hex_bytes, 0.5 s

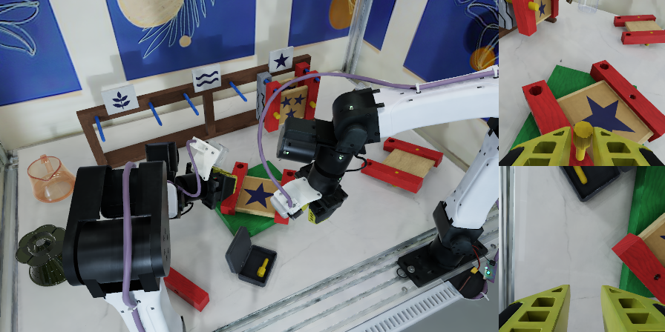R 123 574 445, -16 99 1, -57 -10 82, 21. L -40 582 546, 71 38 59, 68 -15 -72, 14. Camera 693, 0 70 71, 100 0 0

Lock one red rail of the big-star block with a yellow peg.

AED7AF92C8616B2566C4876475884D76C955841E96
